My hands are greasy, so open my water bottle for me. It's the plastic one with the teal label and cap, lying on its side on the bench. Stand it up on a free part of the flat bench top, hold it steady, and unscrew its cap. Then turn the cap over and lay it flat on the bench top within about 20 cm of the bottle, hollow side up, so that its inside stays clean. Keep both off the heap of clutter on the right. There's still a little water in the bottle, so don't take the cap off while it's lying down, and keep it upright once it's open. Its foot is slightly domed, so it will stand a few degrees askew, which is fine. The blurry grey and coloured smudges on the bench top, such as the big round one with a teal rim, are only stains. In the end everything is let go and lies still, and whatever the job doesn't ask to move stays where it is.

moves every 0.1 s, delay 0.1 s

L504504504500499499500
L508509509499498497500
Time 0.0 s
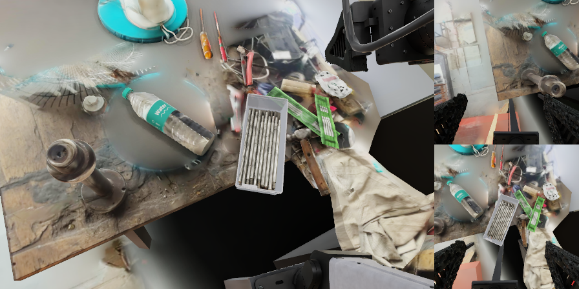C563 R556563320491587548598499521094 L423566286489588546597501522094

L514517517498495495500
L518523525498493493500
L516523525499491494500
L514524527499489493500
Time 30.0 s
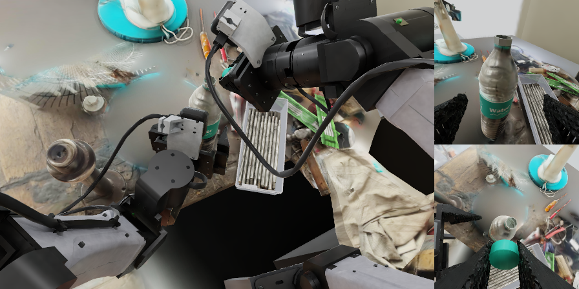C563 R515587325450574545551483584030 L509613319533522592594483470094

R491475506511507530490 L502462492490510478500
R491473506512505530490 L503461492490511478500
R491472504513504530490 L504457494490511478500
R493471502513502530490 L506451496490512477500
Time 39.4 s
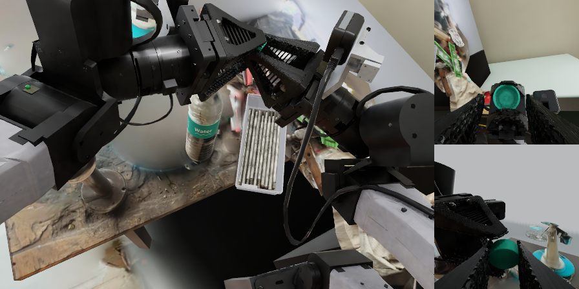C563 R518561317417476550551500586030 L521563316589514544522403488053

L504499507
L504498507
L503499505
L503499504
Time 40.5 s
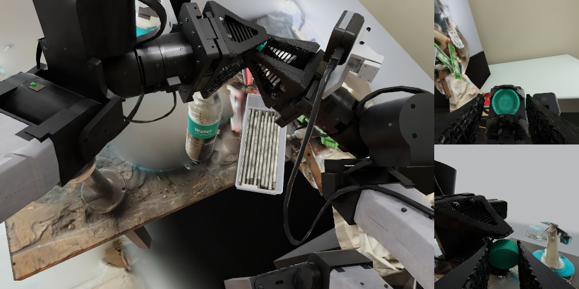C563 R518561317417476550551500586030 L522562317588514545522403487053

L502500502
L502500502
L501500503
L501500502
L501500502
L501500502
L501500502
L501500503
L501500502
L501500502
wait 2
L501500501500500500460
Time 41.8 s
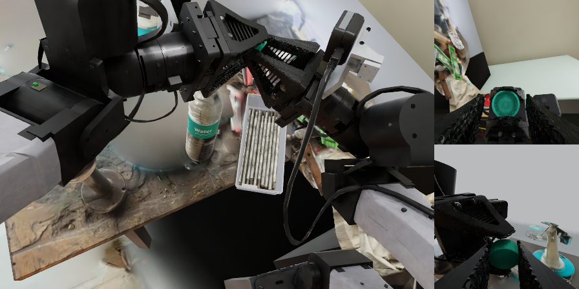C563 R518561317417476550551500586030 L522562317588514546522403487053

L501500501500500500460
L501500501500500500466
L501500501500500500471
L501500500500500500471
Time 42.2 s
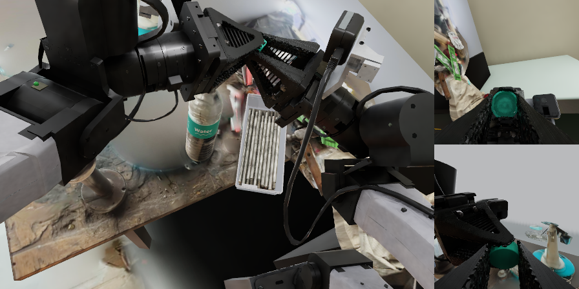C563 R518561317417477550551500586030 L522562317588514546522403487030

L501500500500500500471
R499500500500500500521 L501500500
R499500500500500500521
R500500500500500500518
hold
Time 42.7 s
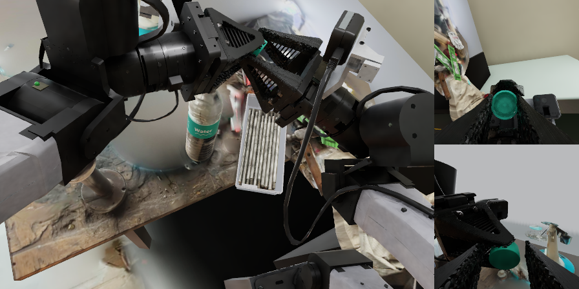C563 R518561317417476550551500586049 L522562317588514545522403487030

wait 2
R503501498
R506502497
R513505493498500499500 L496503499500499501490
R518506489496499498500 L493505497501498502490
R522506487494498496500 L486518495502495506490
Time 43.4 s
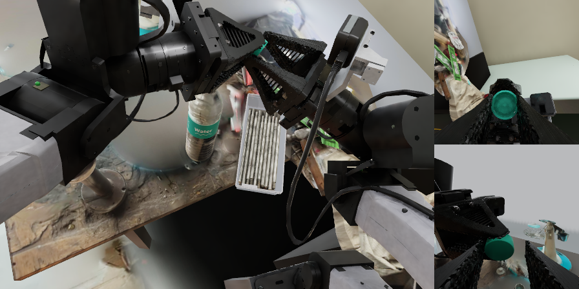C563 R521562317418478552553501585049 L522562317588514546522403487030

R521508487491496495500 L480532492504492509490
R514512491488496496500 L478544490505490513490
R506512493488495497500 L479544490507490515490
R501509494489495498500 L481536493509490515490
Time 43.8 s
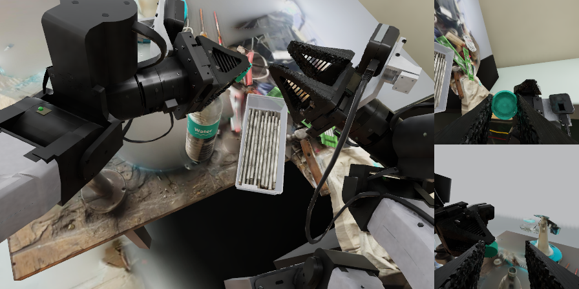C563 R529564315417484554554502584049 L518575316582523553533406490030

R501505496492496499500 L481535493510491516490
R500502498495497500500 L482537493510491517490
R499498498497498500500 L482534493510492516490
R499497499497499500500 L482536493510492518490
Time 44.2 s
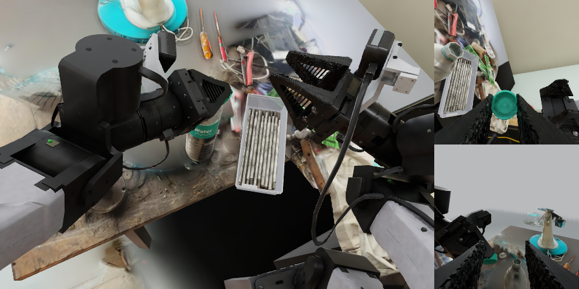C563 R530566314416488553552505585049 L514586315574531559546412489030

R499497500 L481537494510492519490
R499496499 L482532494509493517490
R499495499 L481534494509493518490
R499494499 L480537495509493520490
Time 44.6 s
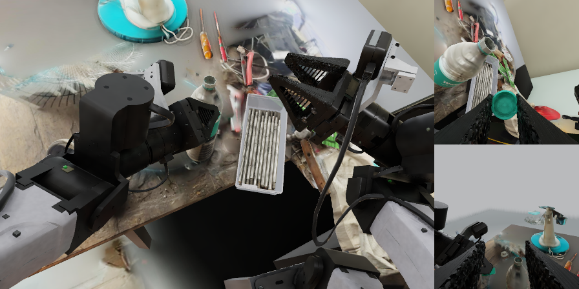C563 R530567314416489553552508585049 L511598314564539566561421488030

R499494499 L483535495507494518490
R499493499 L482540495506494520490
R499493499 L481546495505494522490
R499493499 L482543494504495520490
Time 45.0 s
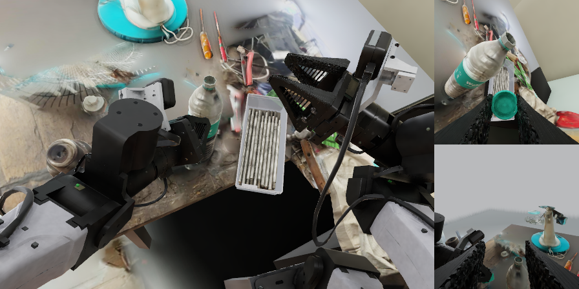C563 R530567314416489553552508585049 L508607313553544572573433487030

R499493499 L480545494504495521490
R499493499 L479544495505495522490
R499493499 L481538495504496519490
R499493499 L480541493504496521490
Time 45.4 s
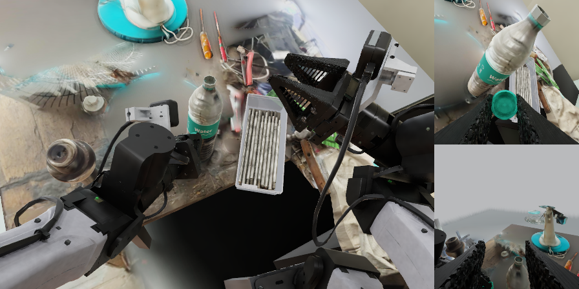C563 R530567314416489553552509585049 L504620312541551575585449488030

R499493499 L479541494505496523490
R499493499 L481535493503497520490
R499495499 L479538492503497522490
R499498499 L477538493504497523490
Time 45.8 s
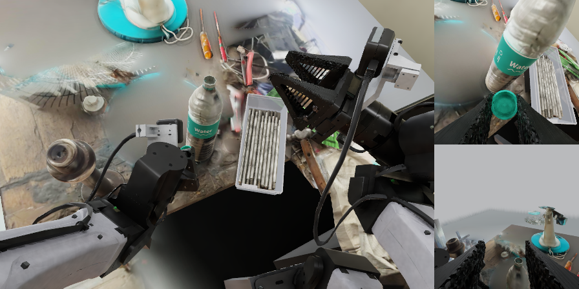C563 R530565314416489553552508585049 L501632311528556578594467489030

L480534492503497520490
L478539490502497521490
L478537493503497521490
L481531493502498517490
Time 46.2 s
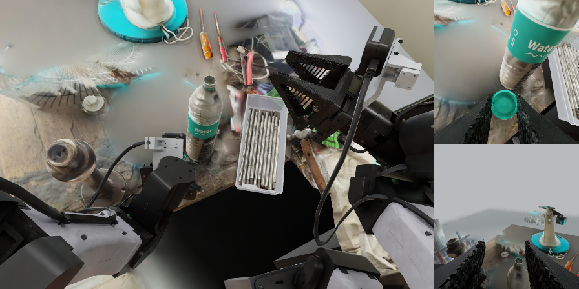C563 R530566314416489553552509585049 L498643311517558580598485490030

L481533492501498515490
L485528495503498511490
L486530494502499509490
L488528494501499507490
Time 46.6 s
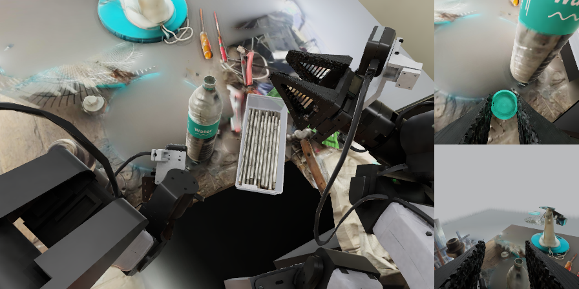C563 R530565314416489552552508585049 L495655309509560580600497491030

L492518497502499504490
L494514499502499503490
L495513499
L494511498
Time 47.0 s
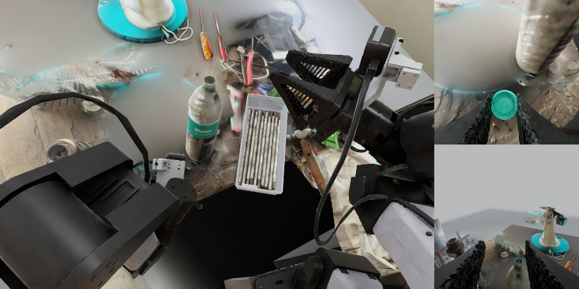C563 R530565314416489552552508585049 L495660309508559580600498491030

L493510497
L493510496
L493510496
L493512496499499503490
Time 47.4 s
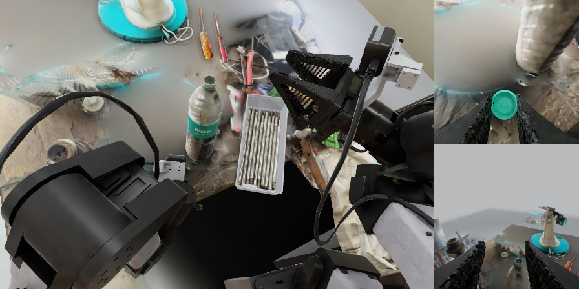C563 R530565314416489552552508585049 L495662310508558581600498491030

L492511495499499503490
L492509495499500503490
L492506494499500503490
L492504494499500504490
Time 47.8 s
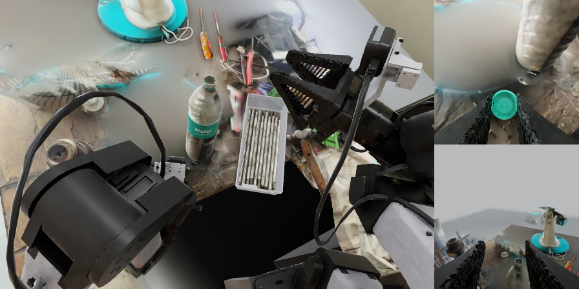C563 R530565314416489552552508585049 L495664310509557582600497491030

L492505494498499504490
L491505494498499504490
L491506493498499504490
L491506493498499504490
L491506493497499504490
L491506493497500504490
L491506493497500504490
L492506493497500504490
L491506493497500504490
L492506493497500504490
L491506493497500504490
L492506493497500504490
L491506493497500504490
L492506493497500504490
L491506493497500504490
L491506493497500504490
L492506493497500504490
L492506493497500504490
L491506493497500504490
L491506493497500504490
L492506493497500504490
L492506493497500504490
L491509493497500504490
L491512493497500504490
L492513493497500504490
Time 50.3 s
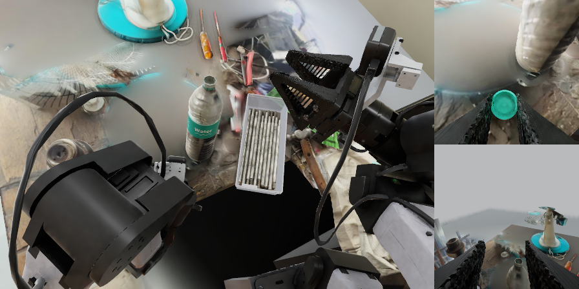C563 R530565314416489552552508585049 L495664310509557582600497491030

L492514493498500504490
L492513494498500503490
L492512494498500503490
L492511494498500503490
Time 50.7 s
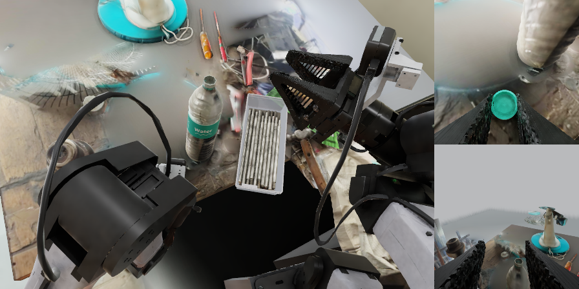C563 R530565314416489552552508585049 L495667310508557582600498491030

L493512495498500503490
L492512494498500504490
L491515492497500504490
L500500500500500500490
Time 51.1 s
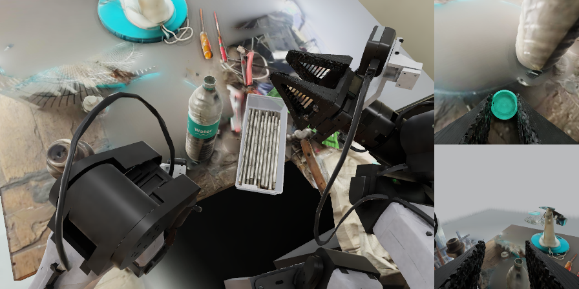C563 R530565314416489552552508585049 L496668311509555583600496492030

L500500500
L499501498
L496503495
L495504493498500502490
